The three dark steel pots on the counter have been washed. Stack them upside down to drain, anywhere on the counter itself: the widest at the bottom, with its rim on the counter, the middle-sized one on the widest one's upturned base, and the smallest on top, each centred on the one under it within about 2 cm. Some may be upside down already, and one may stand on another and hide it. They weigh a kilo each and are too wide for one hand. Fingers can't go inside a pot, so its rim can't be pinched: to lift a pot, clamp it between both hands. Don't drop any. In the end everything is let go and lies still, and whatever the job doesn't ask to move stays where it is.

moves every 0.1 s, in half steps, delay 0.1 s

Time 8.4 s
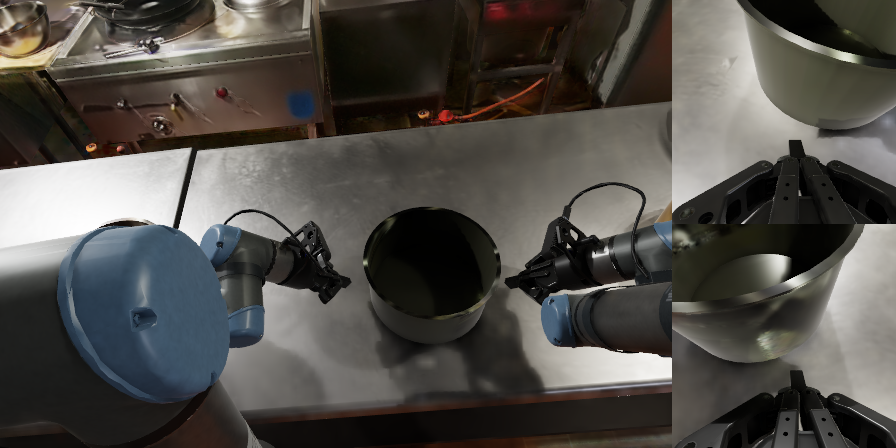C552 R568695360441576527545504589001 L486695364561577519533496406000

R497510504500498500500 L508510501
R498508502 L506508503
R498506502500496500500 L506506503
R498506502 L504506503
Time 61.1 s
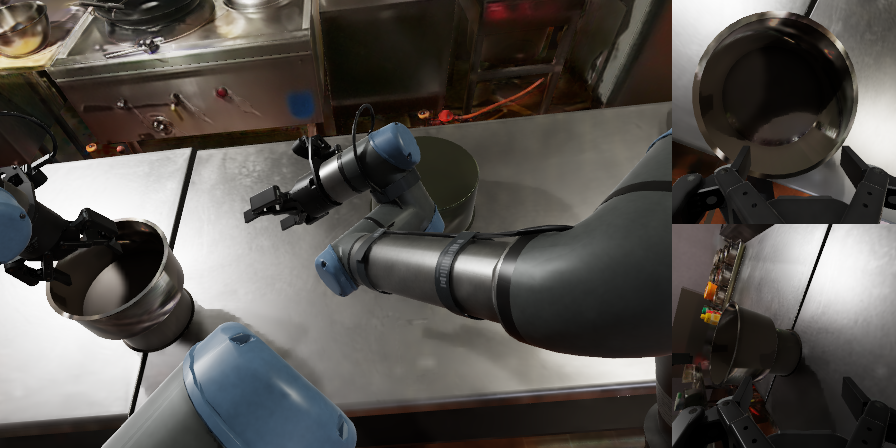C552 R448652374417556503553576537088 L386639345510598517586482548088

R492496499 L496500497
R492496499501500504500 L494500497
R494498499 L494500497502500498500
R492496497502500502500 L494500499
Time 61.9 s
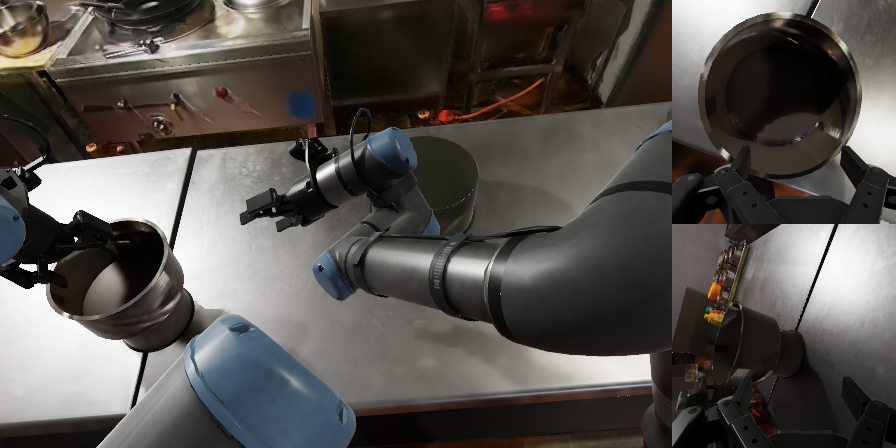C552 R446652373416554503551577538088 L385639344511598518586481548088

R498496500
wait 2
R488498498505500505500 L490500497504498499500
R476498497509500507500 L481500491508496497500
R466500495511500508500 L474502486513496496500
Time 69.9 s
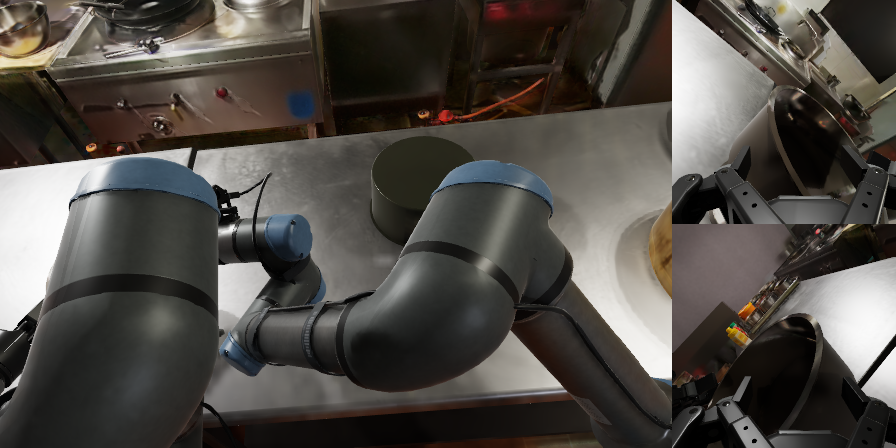C552 R395653365406528520534565568088 L364653344515532594575434510088

hold
R498500498
L502500500
R497498495 L504500501
R497498495
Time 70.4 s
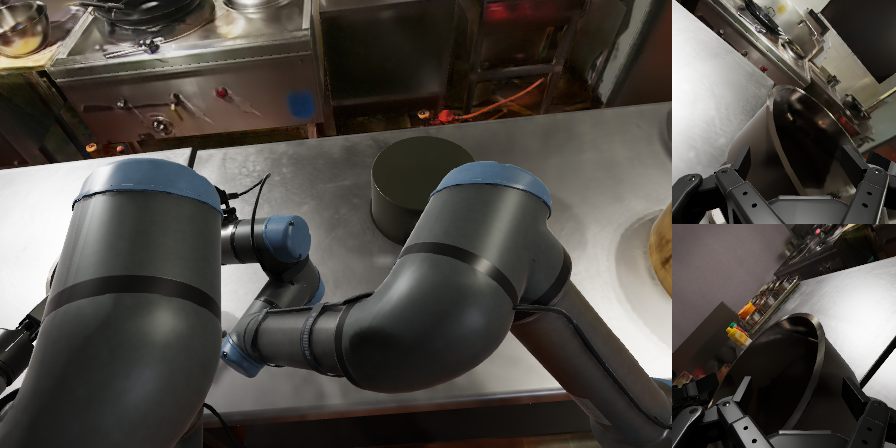C552 R395653365406528520534565568088 L365653344515532594575434510088

R497498493
R497498493 L502502500
R497498493
R497498493
R497498493
R497498493
R497498493
R497498493
R497498493
R497498493
R497498493
R497498493
R497498493
R497498493
R497498493
R497498492 L504502501
R495498491 L504502501
R495498491 L504502501
R495498489 L506502501
R495494489 L504500503
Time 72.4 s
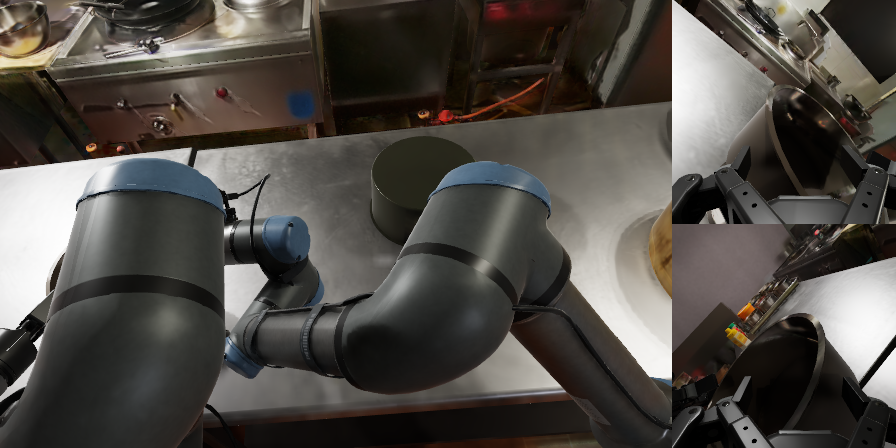C552 R395653365406528521535565568088 L365653344515531594575435510088

R495490489 L504498503
R495486491 L504494503
R495480491500500502500 L506490503
R497478493 L507486505
R499474494 L507486507
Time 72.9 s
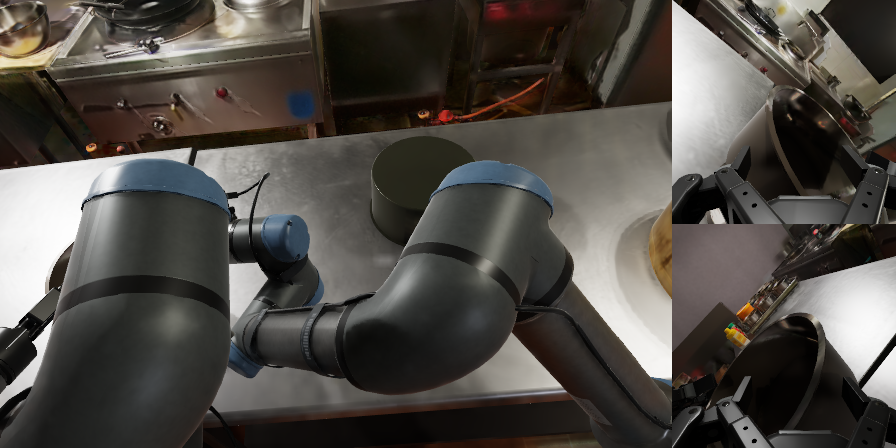C552 R395652365407529521535565567088 L365652344514531594575435510088

R503476494 L509486509
R505474497500500500500 L512486512500504498500
R508476499 L514486512
R508478499 L516486514
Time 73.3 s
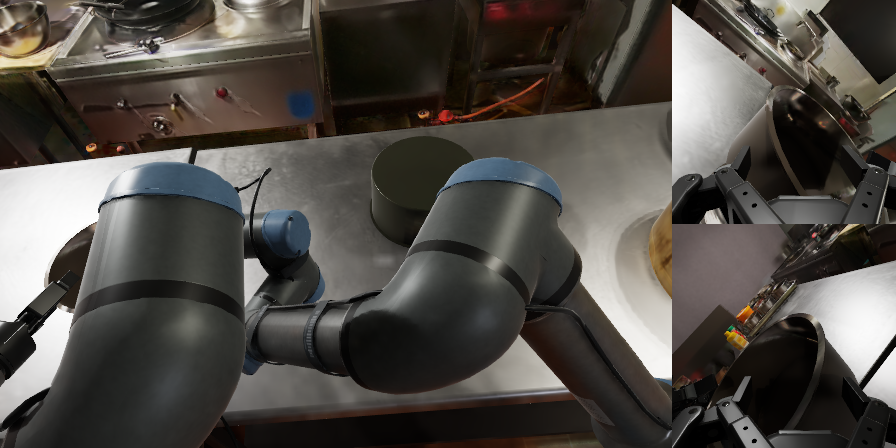C552 R396650366407529522536565567088 L366649346515531594575435510088

R507482497502500502500 L512492512
R503486496 L511494510
R501488494 L507500505500504498500
R499488494 L507498505
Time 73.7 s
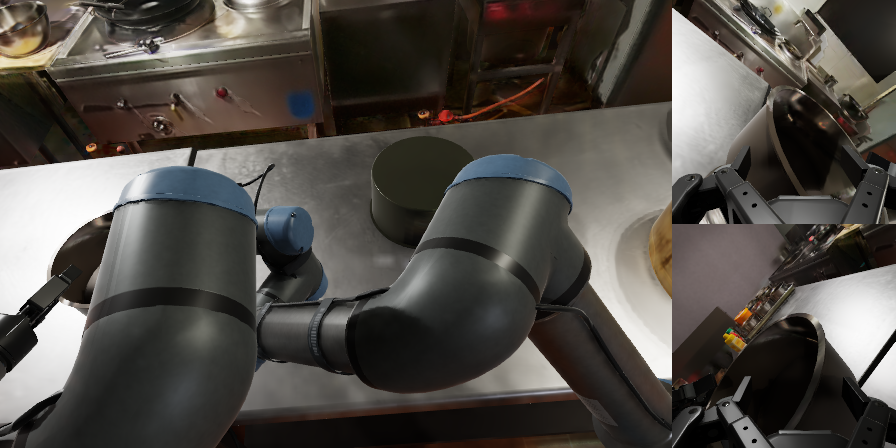C552 R398648367407529524537565567088 L367647347516531594575435509088

R499486494 L507498505
R499486492 L507498505
R499486492 L507498505
R499488492 L507498505
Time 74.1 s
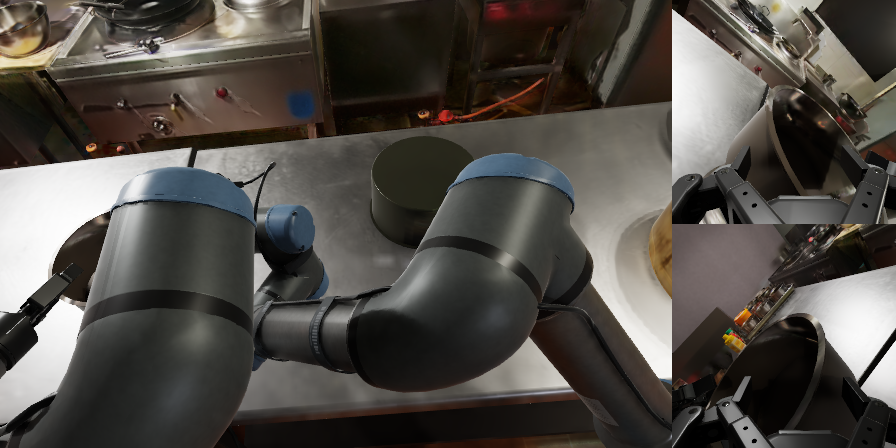C552 R398648368407529524537565567088 L368647348517531593575435508088

R499490492 L508500503
R497490492 L506500503
R495490489 L506502501
R495490489 L504500501
R495490489 L504500501
R495490489 L504502501
R495490489 L504502501
R495490489 L504502501
R495490489 L504500501
R495490489 L504500501
R495490489 L504502501
R495490489 L504502501
R495490489 L504502501
R499488492500500502500 L506500503
R501488494 L509498507
R503486496 L511496510500504500500
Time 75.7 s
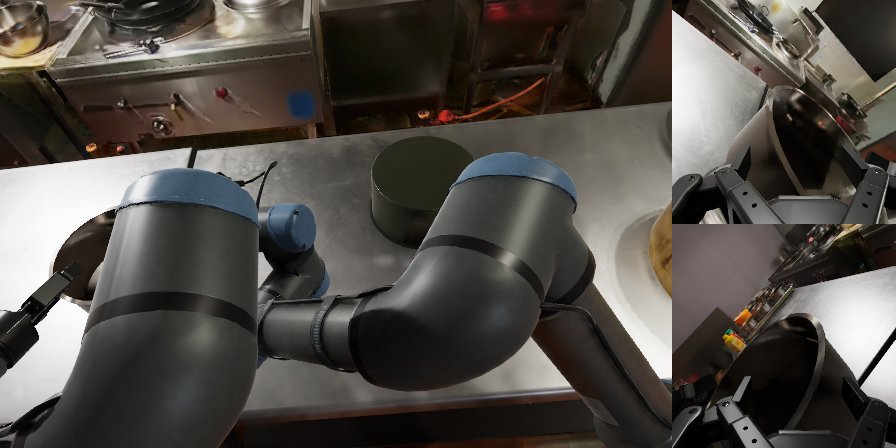C552 R399647368407529524537565566088 L368647349517531593575435508088

R503486496 L511496510
R507484497500500502500 L514496512
R510484499 L516496514498504498500
R512484502500502502500 L518494517
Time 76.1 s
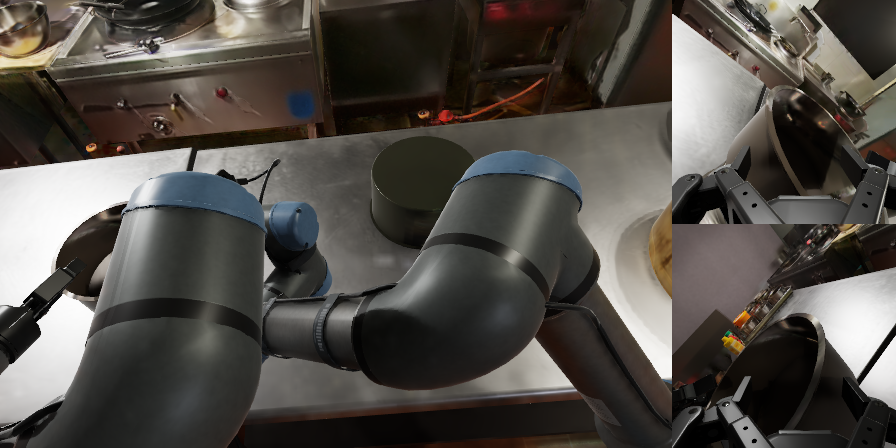C552 R400647369408529525538565566088 L370646350518531593576435507088

R512484502 L518496517500506498500
R512486502502502500500 L518494517
R512486502502502502500 L520496517500506498500
R512486502502502502500 L518496517
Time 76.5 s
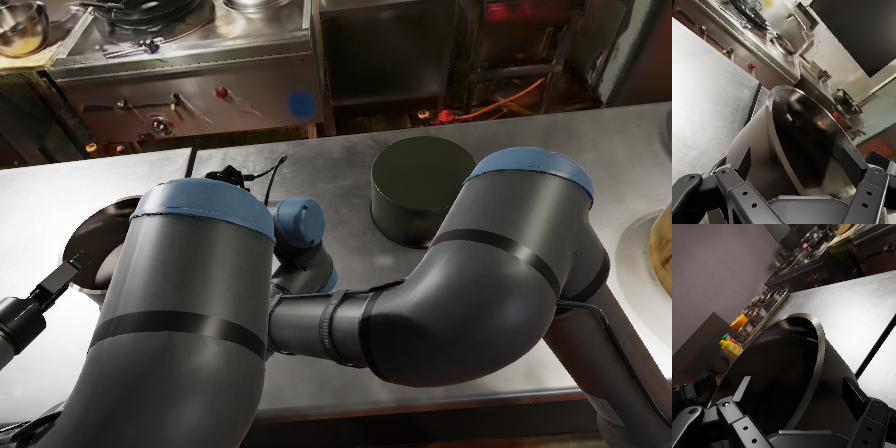C552 R403646371408529527540565565088 L372645353521531593576435505088

R512486502500502502500 L520498517498504500500
R512486502 L520498517500504500500
R514486502500502500500 L520498517
R514488502500502502500 L520498517500506498500
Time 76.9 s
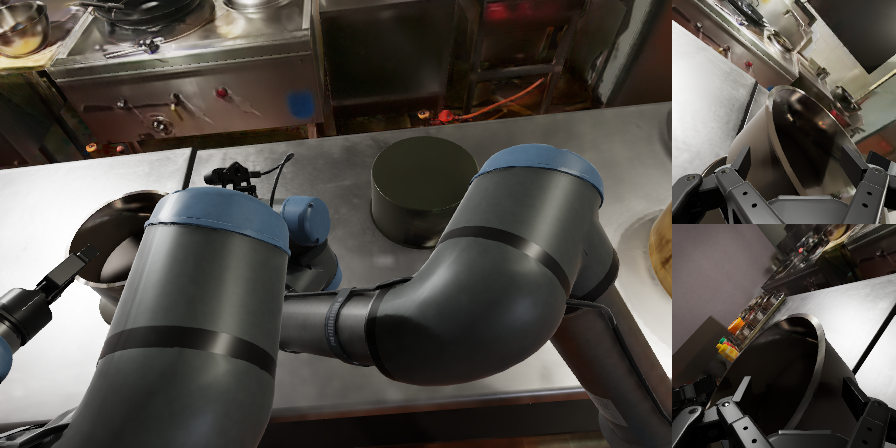C552 R406645374409529530541565564088 L375644356523532592576435504088

R514488502 L520498517
R512490504500502502500 L520498517500506498500
R512488502502502502500 L518498517
R512488500 L518500517500506498500
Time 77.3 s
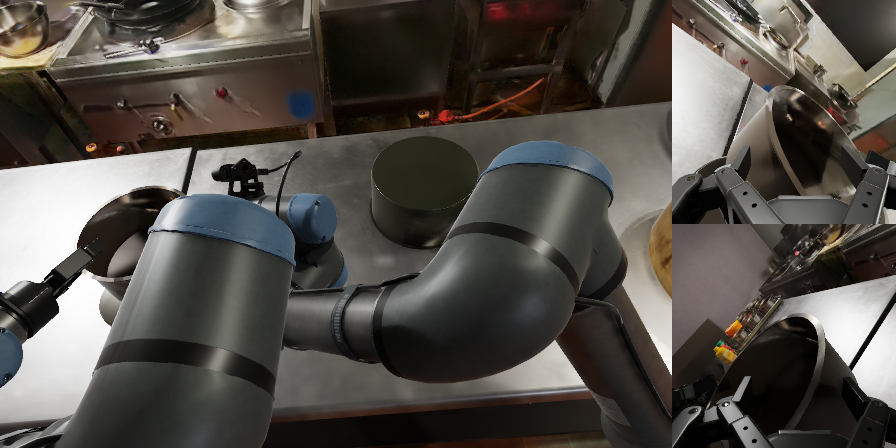C552 R409645376410529532543565563088 L377644359525531592576435502088

R514488500502502502500 L520500515
R514490502 L522500515500506498500
R514490502500502502500 L520500515500506500500
R514490502500502502500 L520500517500506500500
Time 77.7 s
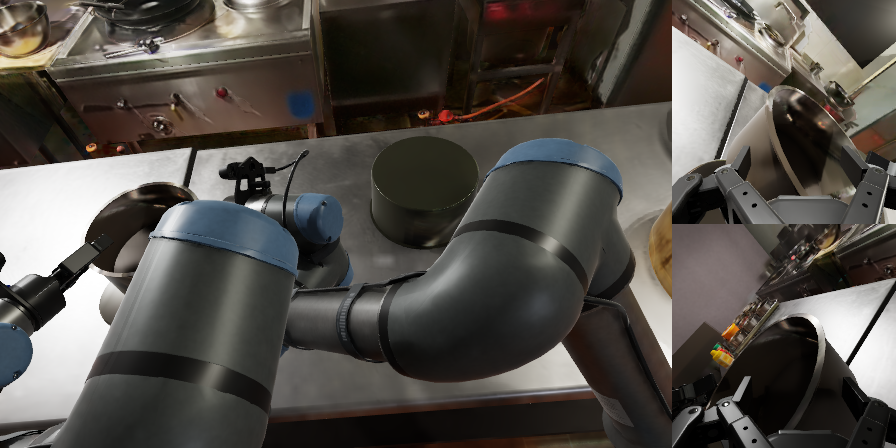C552 R412644377411529534544565562088 L380644361528531591576435499088

R512490500500502502500 L518500517
R514490502502504502500 L520500517498504498500
R514490502 L520502515
R514490500500502502500 L520502515500506498500
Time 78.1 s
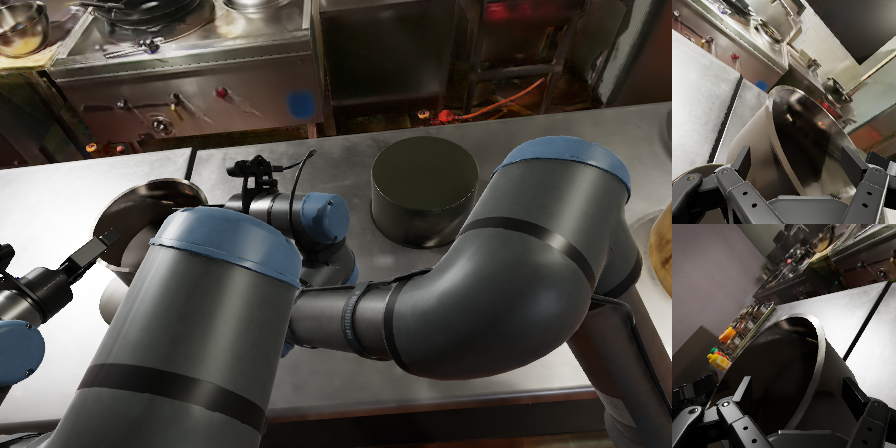C552 R415645379412529537546565560088 L383644364530532590576435498088

R512490500500502500500 L520502515500506498500
R514492500 L520502517500506498500
R512494502500502500500 L520500517498506498500
R512494500500502502500 L520502515
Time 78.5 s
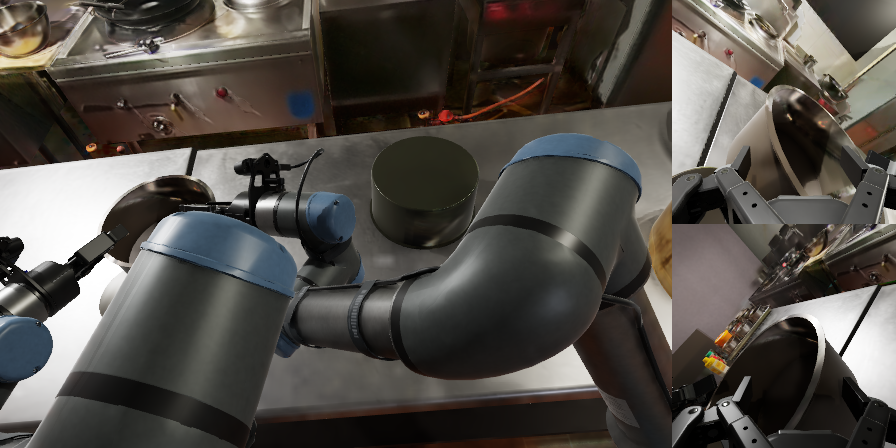C552 R419645381413529539548565559088 L386644366533532589575434496088

R514494500 L520502515498506500500
R514492500500502502500 L520504515
R514492502498502502500 L522502515498506498500
R512492500498504502500 L520504515
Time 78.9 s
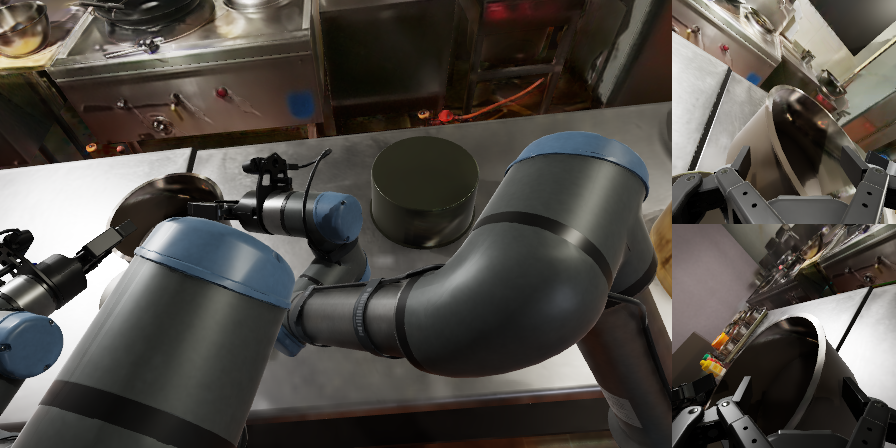C552 R422645382414530541550565557088 L389644369535533588575435494088

R512496500 L520504515498506498500
R512496500500502500500 L520504515
R512494500500502500500 L520504515498506498500
R514494500498502500500 L520504515498504498500
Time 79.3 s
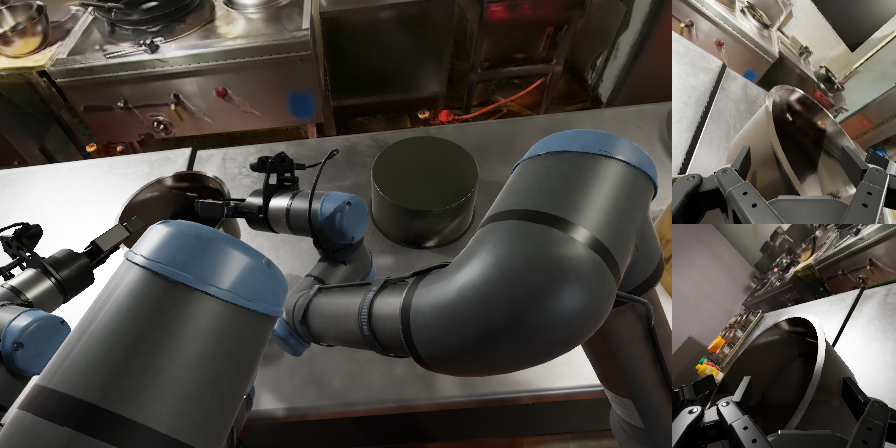C552 R425646384415530543552566555088 L391645371537533587575434493088

R514496500498502502500 L520504515496506497500
R512496500498502502500 L520504515496506497500
R512498500498502502500 L520506513496506497500
R512496500498502500500 L520506515
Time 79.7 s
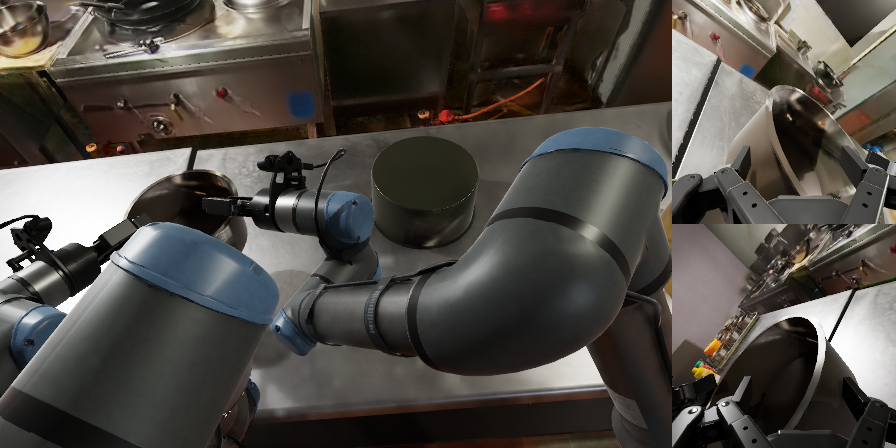C552 R428647385416531545553566553088 L394646374540534585574433492088

R512496500498502500500 L522504513498504500500
R514498500498504500500 L522506513496506497500
R512498500496504501500 L522506513496506497500
R512498500 L520506515496506497500
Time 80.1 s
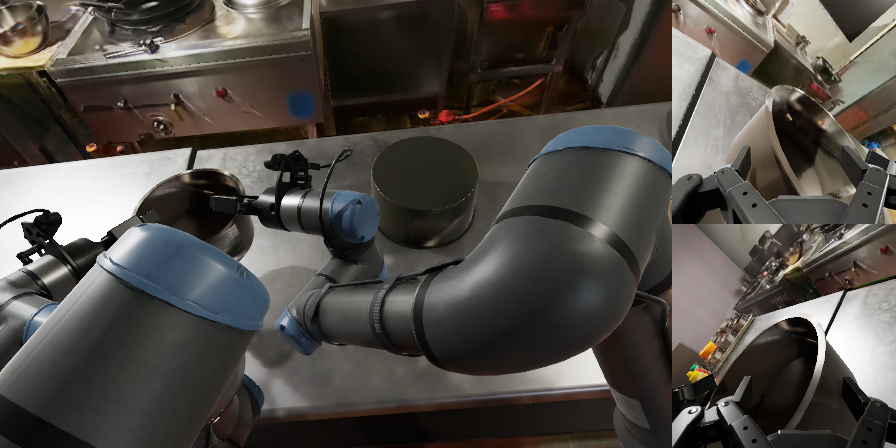C552 R432648387418533547556567550088 L397647376543536583574433491088

R512496500496502501500 L520506515496504497500
R512498500 L520508513496506497500
R512498500496502499500 L520506513496504497500
R512500500498502500500 L520508513496506497500
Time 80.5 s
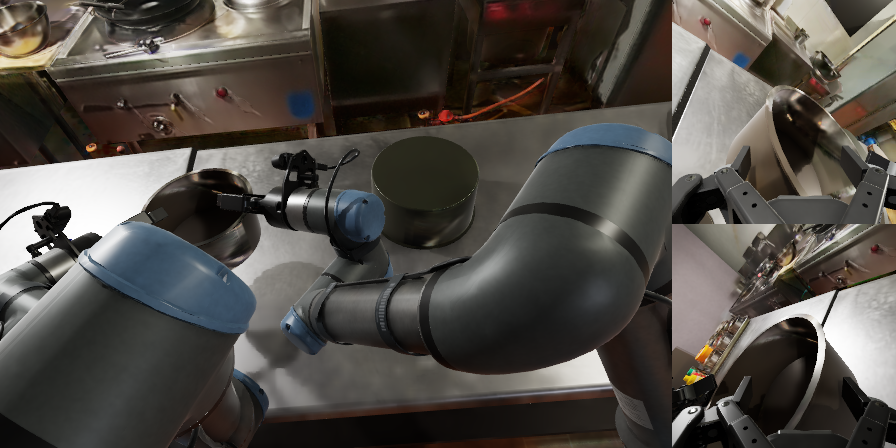C552 R435649388419534548557568547088 L400648378545537581573432491088

R512502498496502499500 L520508513496504497500
R512500500496502501500 L521510511496506497500
R512498500496502501500 L521508511496504499500
R510500499496502501500 L521508511494506499500
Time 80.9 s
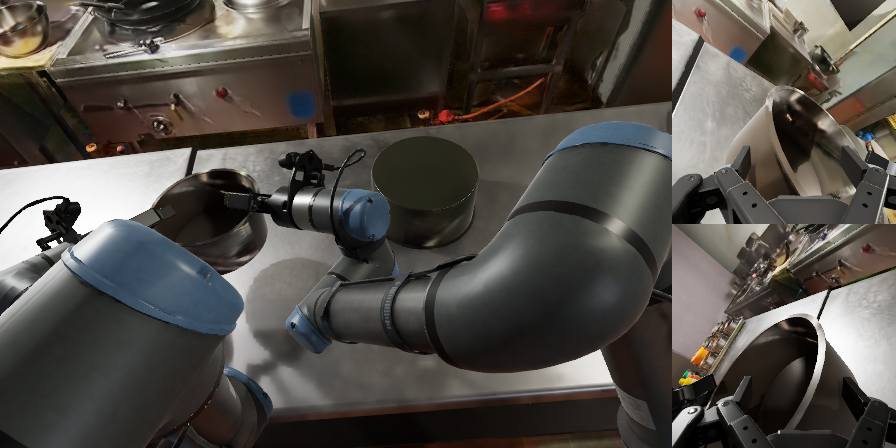C552 R438650389421536549559568543088 L403650380548539579572431490088

R510502497496502499500 L520508513494504497500
R510502499496502499500 L520508513494506497500
R512502498496502499500 L520510513494504497500
R512500500496502501500 L521510511494506499500
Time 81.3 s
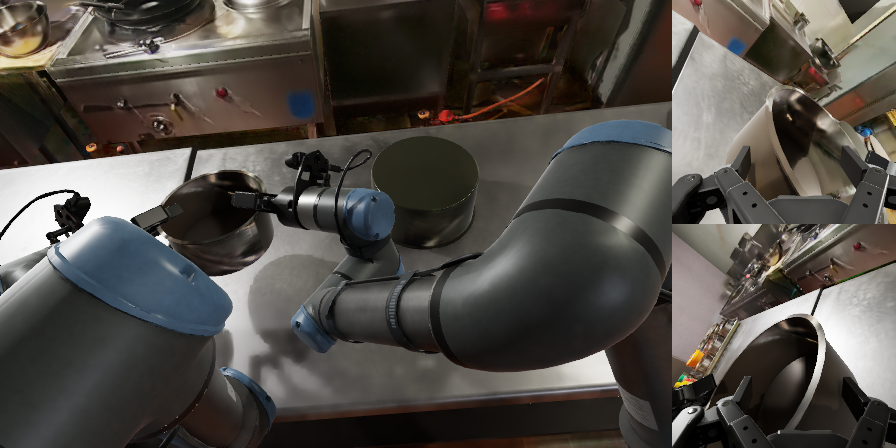C552 R441652390423539550560569540088 L406652382550541576571431491088

R512502500494502501500 L521510511494504497500
R510502499494502501500 L521510511494506497500
R510502499494502501500 L520510513494504497500
R508502497494502501500 L518510513494504497500
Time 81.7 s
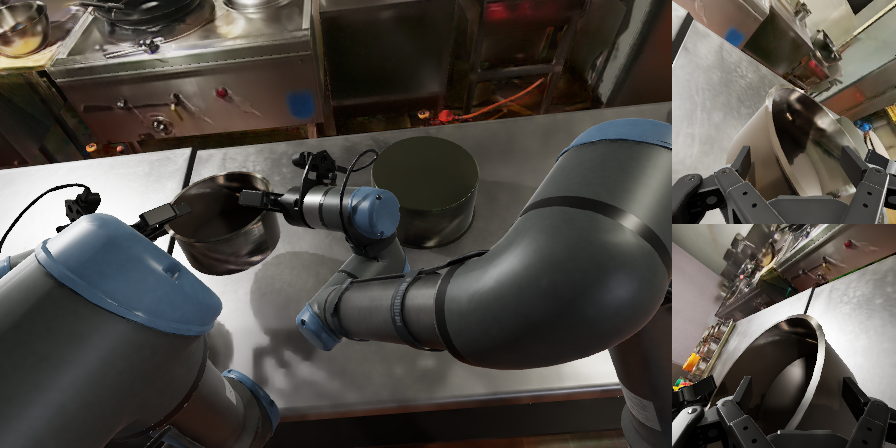C552 R444654391424541551562570536088 L408654384552543573571430492088

R508502499 L519510511494504497500
R503500496496500501500 L515506506
R503498496498500502500 L515506506
R503500496496500499500 L513506506496502499500
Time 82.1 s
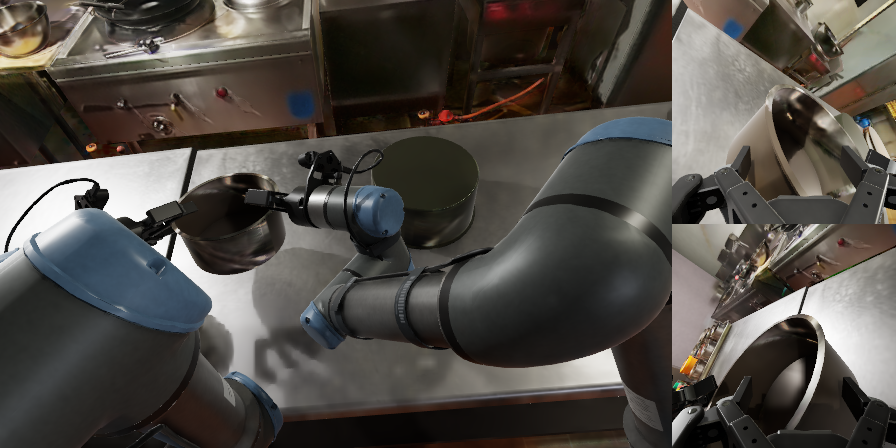C552 R446656392425543551562571532088 L410655386554545571570429492088

R505500497496500499500 L515508508494504497500
R502500498 L515506506494504497500
R501498496496500501500 L513506508
R501500496 L513506506496502499500
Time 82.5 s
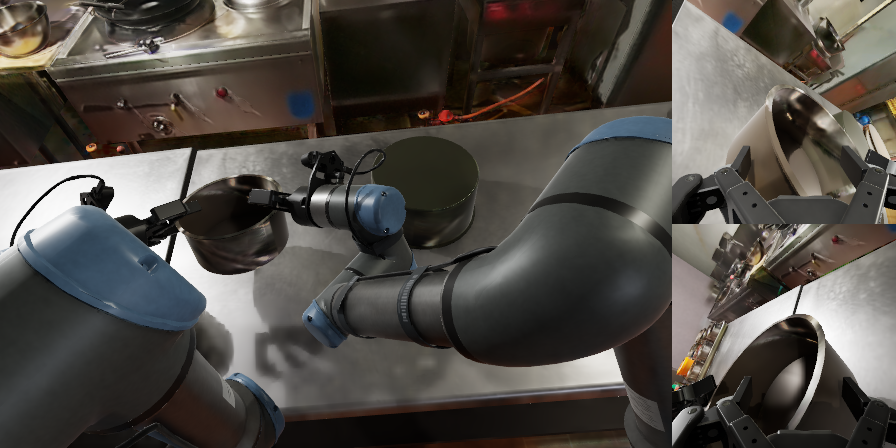C552 R448657393426544551564571530088 L412656387555547569570428493088

R501500496 L511506506
R499496496498500502500 L512506504
R499498496 L510506503498502498500
R499500496 L510506503
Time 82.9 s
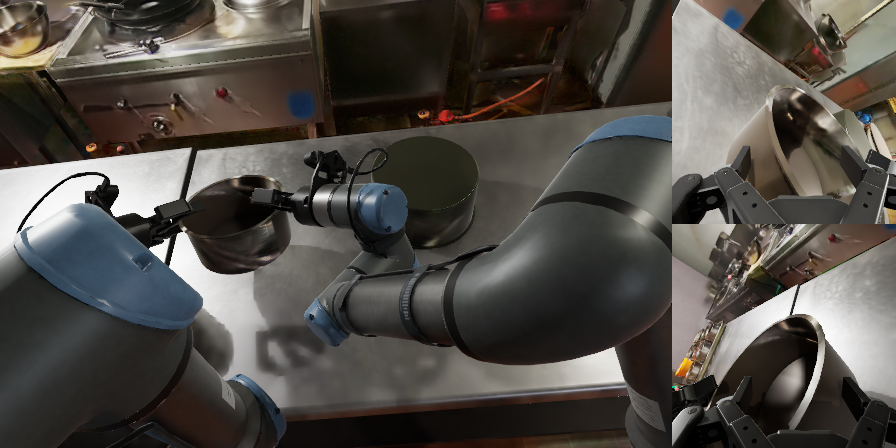C552 R449658393427546551564572528088 L413658388555548568570429494088

R499498496498498502500 L510504503496502497500
R497498495 L510502503
R497498495 L510502503
R495496495 L508502503
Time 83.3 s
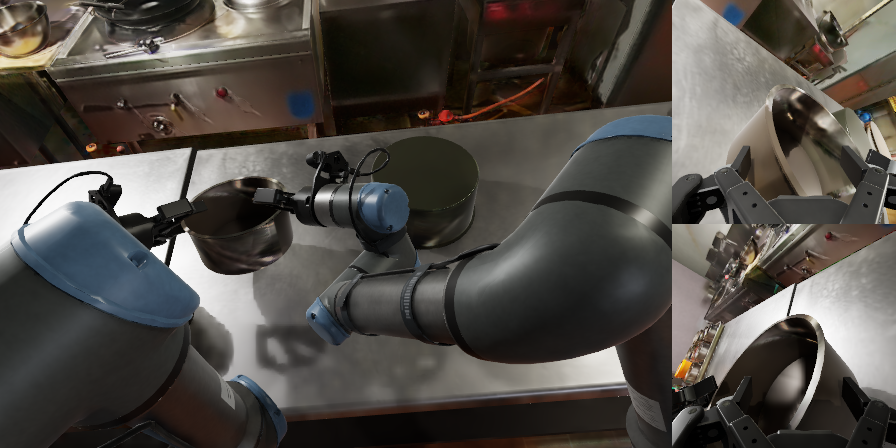C552 R450659393427546550564572526088 L414659388556549567569428495088

R497496495498498502500 L508502503498502498500
R497498495 L508502503
R497498495 L510504503496502497500
R497496495498500502500 L508504503
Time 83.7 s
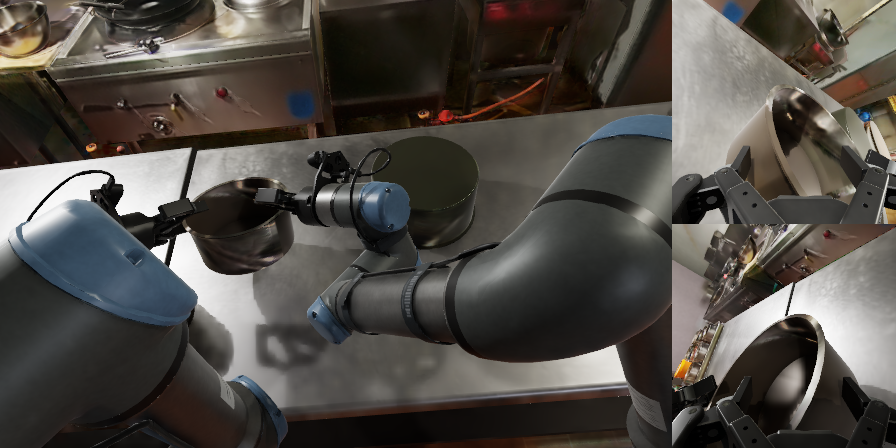C552 R450659394427547550564572525088 L414659388556549566569428495088

R497498495 L508504503
R497498495 L510502503498502500500
R497498495 L510502503
R497498495498498500500 L510502503
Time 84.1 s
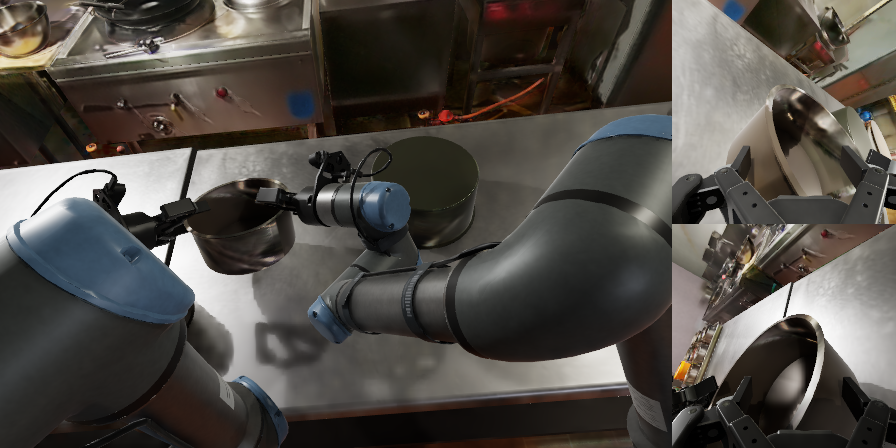C552 R451660394428548550564573524088 L415660389556550565569428496088

R495496495 L508500503
R495496495 L506500501
R493488495 L504498501
R493488495 L504498501
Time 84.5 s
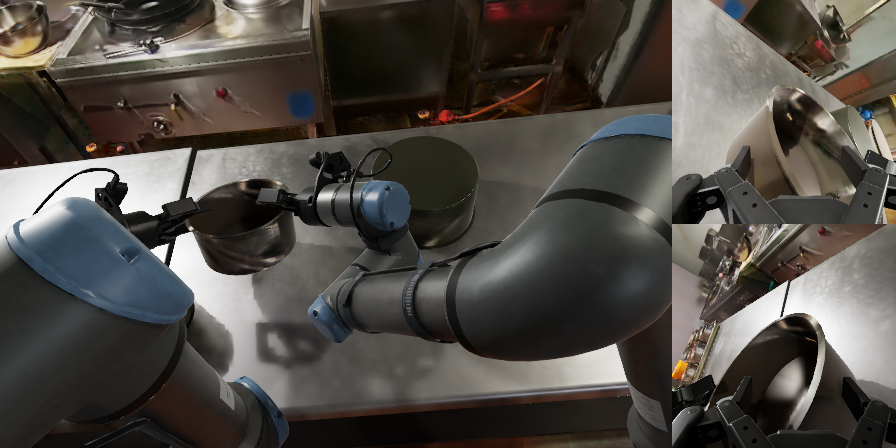C552 R451661394428549549565572523088 L415660389557551565569428496088

R493488495 L504498501
R493488495 L504498501
R493488495 L504498501
R493488495 L504498501
R493488495 L504498501
R493488495 L504498501
R493488495 L504498501
R493488495 L504498501
R493488495 L504498501
R496494497498498502500 L509504505496502497500
R500498500495500503500 L513508508492502497500
R504502503492500503500 L515512510490502497500
R502502502492500501500 L515512510490502497500
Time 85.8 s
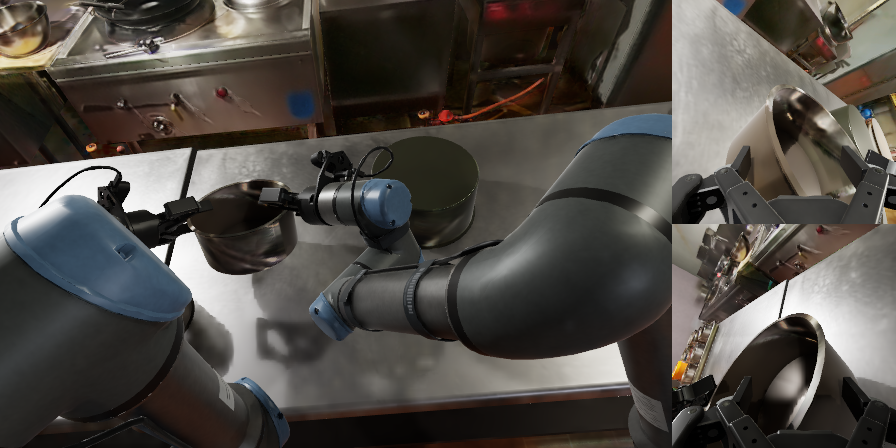C552 R452662395428550549565573521088 L416661390557552563569427498088

R502506502492498501500 L515512510490502497500
R501506504492500501500 L514512512490502499500
R499504504492498501500 L513512510490502499500
R497506506490498501500 L512512512490502499500
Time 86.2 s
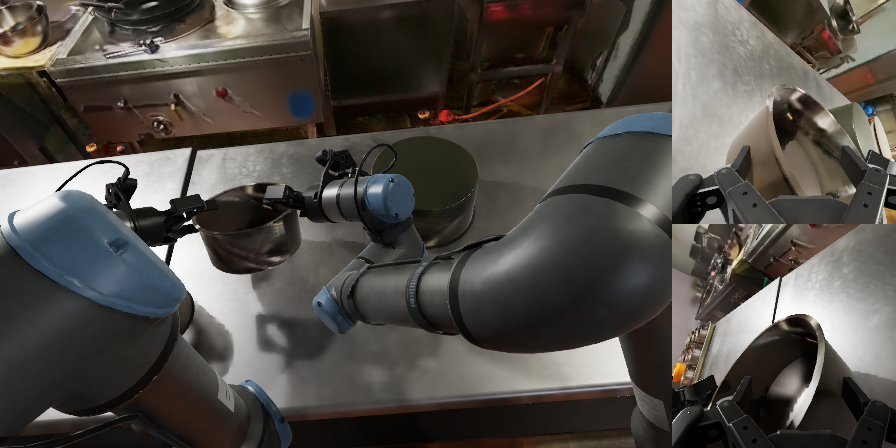C552 R453664396429553546566574517088 L418664392558555560568427502088

R497506506490498501500 L510510512490502497500
R497506506490498501500 L510512512490500497500
R495504505492498501500 L510512512490500497500
R495506507492498501500 L510512514490500499500
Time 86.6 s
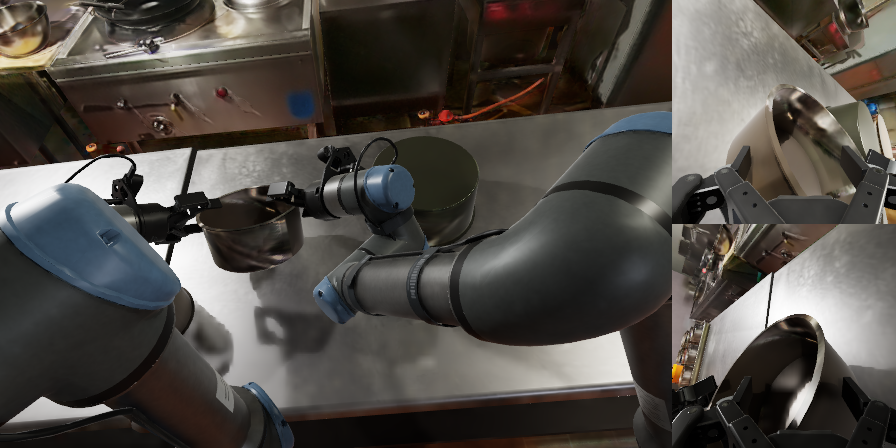C552 R454666398430556543566574512088 L419666394559558556567426506088

R495506509490498501500 L508512515490502497500
R493506509490498501500 L508512513490502497500
R491502509490498501500 L506508515490500497500
R491498509490498501500 L506504515488500498500
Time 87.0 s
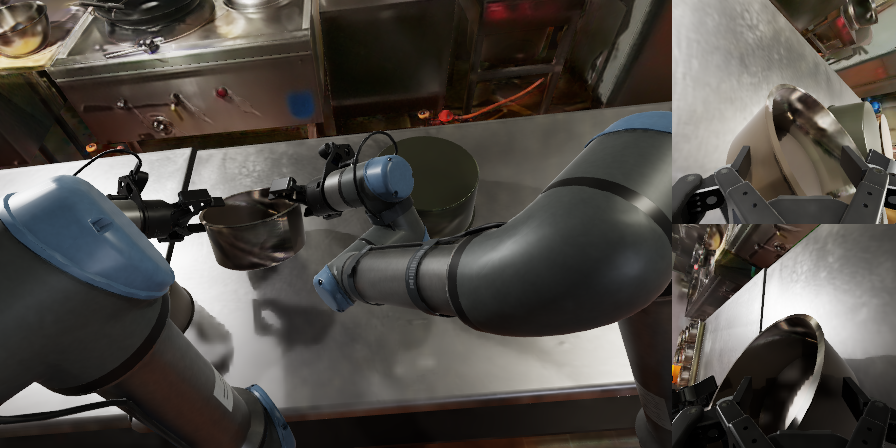C552 R455668400430559539567574507088 L419668396559561552567426510088

R491492509488498500500 L504498517488500496500
R490490511488498500500 L504496515486502496500
R490490511488498500500 L504494515486500496500
R490490511488498500500 L506496517486502498500
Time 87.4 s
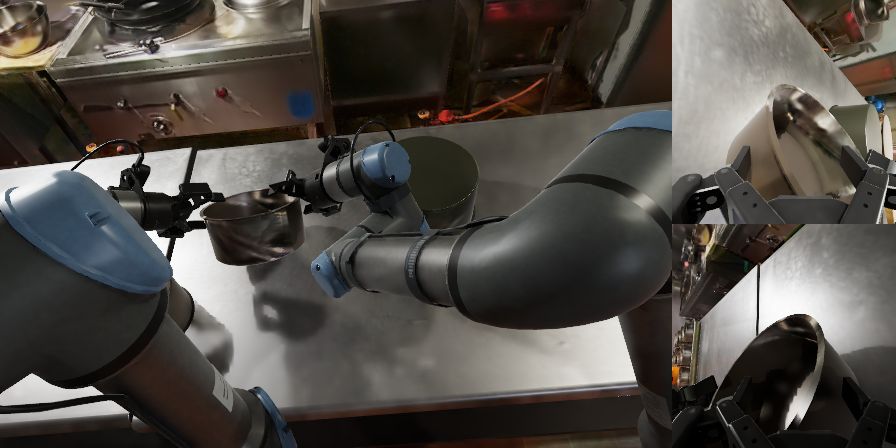C552 R454668403431563535568574502088 L418668398560564548566427516088

R490490511488498500500 L506496517488500498500
R490490511488498500500 L506498517488502498500
R490492511488498500500 L506498515486500496500
R490492511488498500500 L506498517486502496500
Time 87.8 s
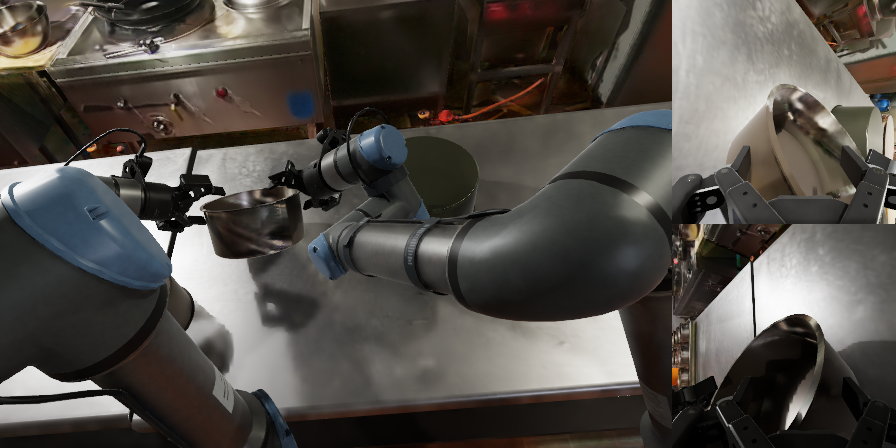C552 R454668406431566530568573496088 L418668401560568542566428522088

R490492511488500500500 L504496517486500496500
R490492511488500502500 L506498517488500496500
R490494511486498502500 L506498515488500496500
R490494511486498500500 L506500517488500496500
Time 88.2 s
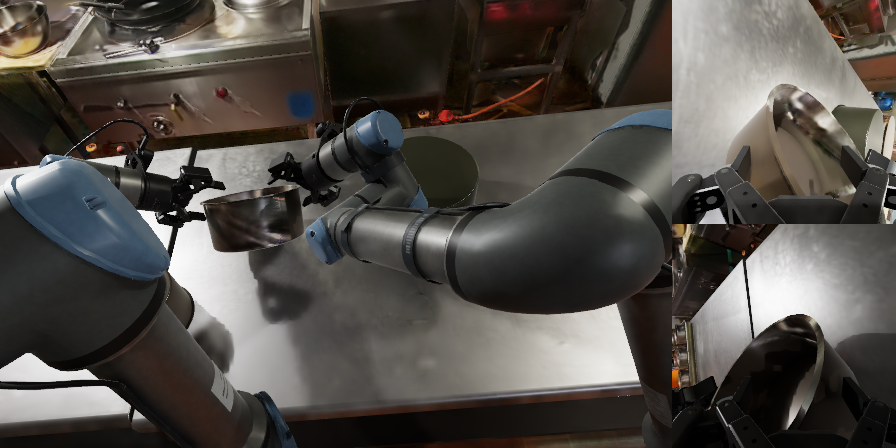C552 R454668408432569525569572490088 L418668404561570537565429528088

R488492510488498500500 L506498517486502498500
R488492510488498500500 L506500517486500498500
R488494510488498500500 L506498515486502498500
R490494511488498500500 L506500515486500496500
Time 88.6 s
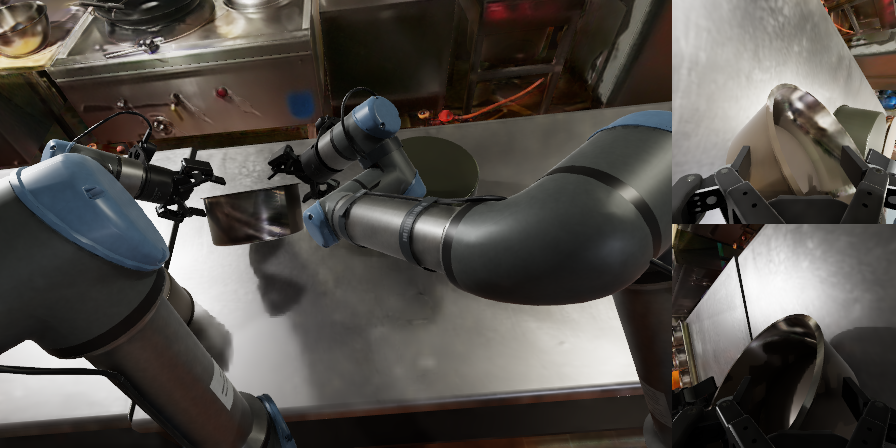C552 R453668411432571519569570484088 L417668407561573531564431533088

R490494511488498500500 L506500517486502496500
R490494511488498502500 L506500517486500496500
R488494510488498500500 L506500517488500496500
R490496511488500500500 L506500517488500496500
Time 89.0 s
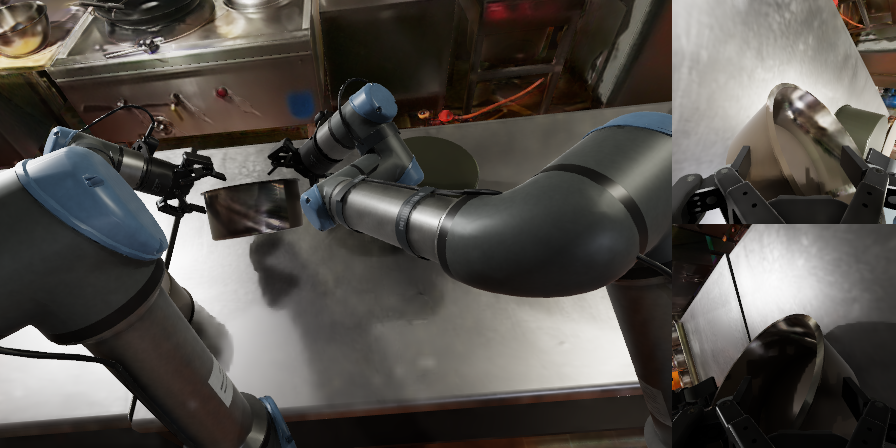C552 R453668414433573513570568479088 L417668410562574525563433539088

R490496511488498500500 L506502517488500496500
R490496511488498500500 L508502517486502498500
R488496510488498500500 L506502515486500498500
R490496511488500500500 L506502517486500498500
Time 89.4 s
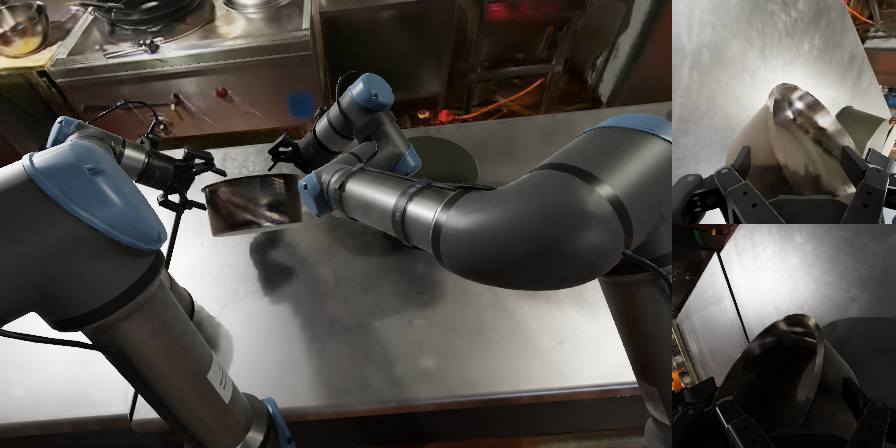C552 R453668417434575507571565473088 L417668412563575519563436544088

R488496510486500502500 L506502515486500496500
R490496511486498500500 L508502517486502496500
R488496510488498500500 L506502515488502496500
R491498509488498500500 L508504517488500496500
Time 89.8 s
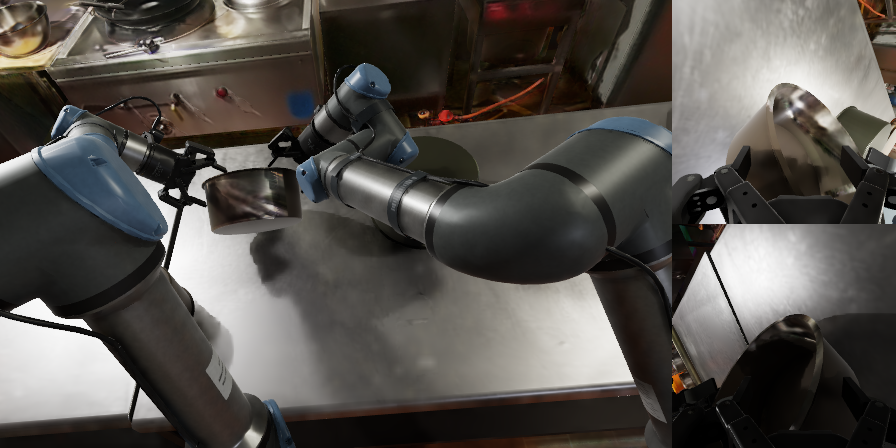C552 R452669419435576501571562468088 L416669415564576513562439549088

R490498511488498502500 L506504515488500498500
R490498511486498500500 L508504517486500498500
R488498510488498500500 L506504515486500498500
R488500510488500500500 L508504517486500496500
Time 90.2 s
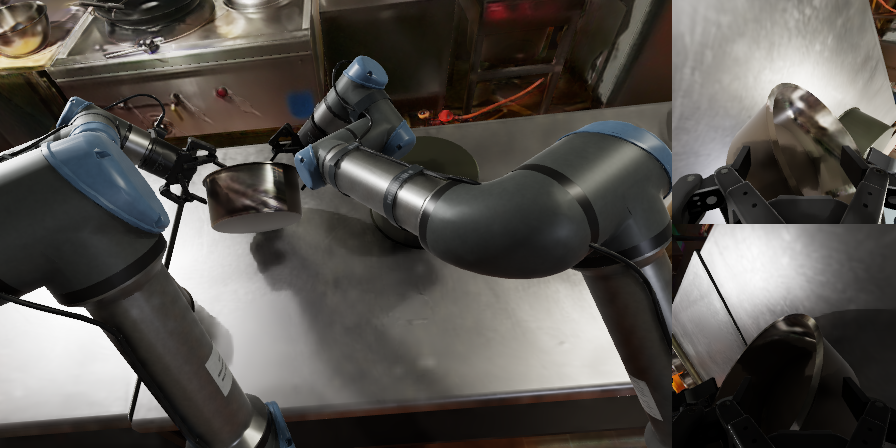C552 R452670422435576495572559463088 L416670418564576507562443554088

R488500510488500502500 L508504515486500496500
R491500509488498500500 L508504515486500496500
R491498509488498500500 L508504515486500496500
R489498508488498500500 L508504515486500496500
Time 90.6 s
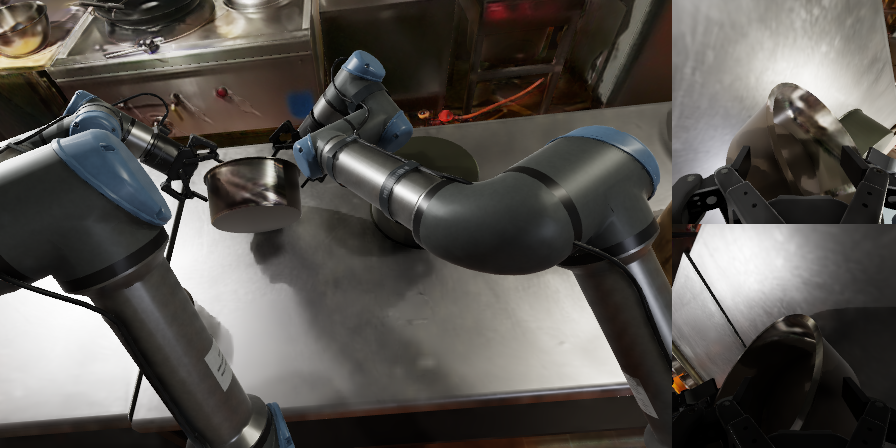C552 R452671425436576489572555458088 L416671420565576501561446559088

R488500510488500500500 L508506517488502498500
R489502508488498500500 L508506515486502498500
R489502508488498500500 L508506515486502498500
R489500508486498502500 L508506515486500496500
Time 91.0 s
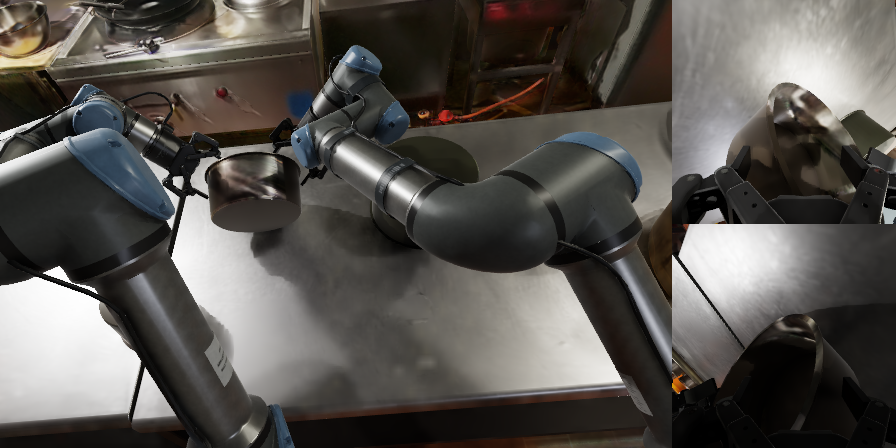C552 R451672427437576483573551454088 L416672423566575495561451562088

R488500510486500502500 L508506515488500496500
R491502509488500502500 L508508515488500496500
R489502507490498501500 L508506513488500498500
R489502507490498501500 L508506511488500498500
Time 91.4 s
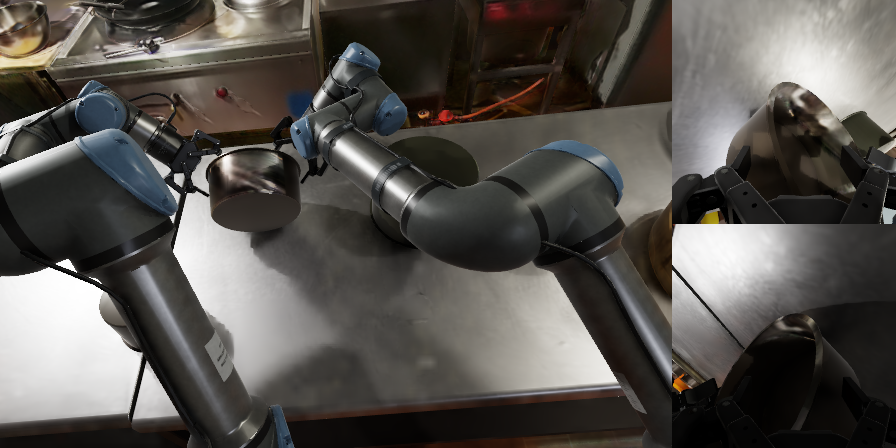C552 R451673429437574477573547450088 L415673425567574489560455566088

R489502507490498501500 L509506509490500499500
R491502505490500501500 L509506509490500497500
R492500501492500501500 L509506509492500497500
R490500501494500501500 L509504507492500497500
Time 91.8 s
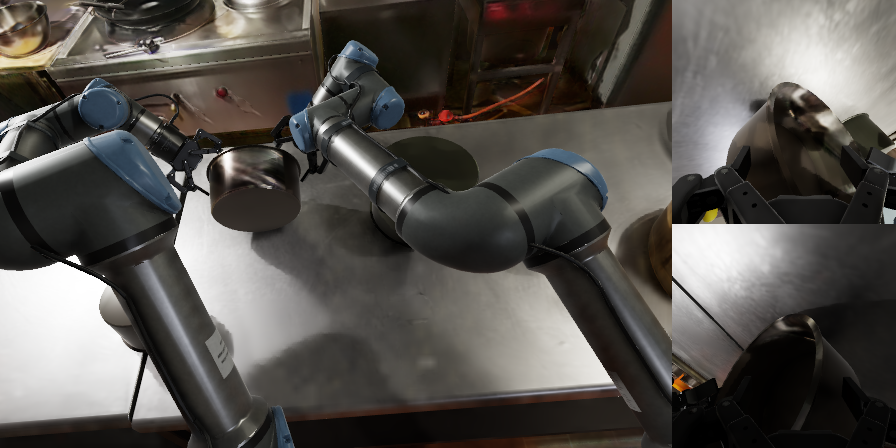C552 R451674431438573473573543448088 L415674427567573485560459569088

R490500501 L509504507494500497500
R490500501496498501500 L509502505
R490498499 L509502505496500497500
R490498497 L510502503
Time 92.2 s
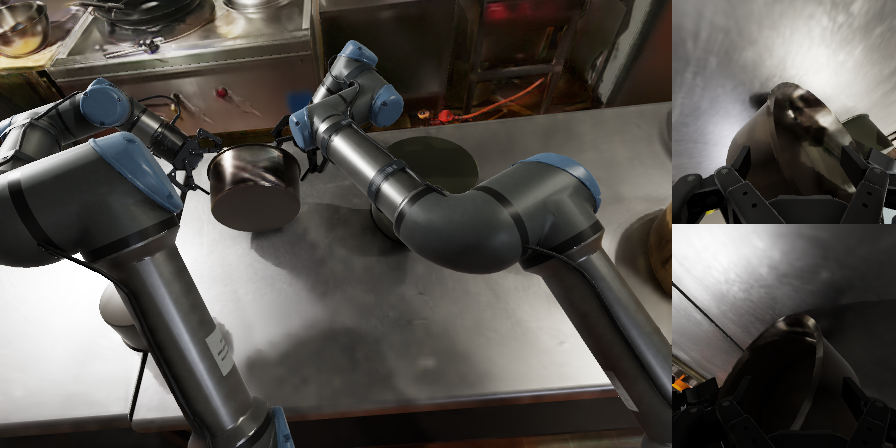C552 R451675432438573471574541446088 L415675428568572483559460570088

R492498497 L510502503
R494500497 L508502501
R496502497 L506502501
R496502497 L504502501
R500502498 L500502500
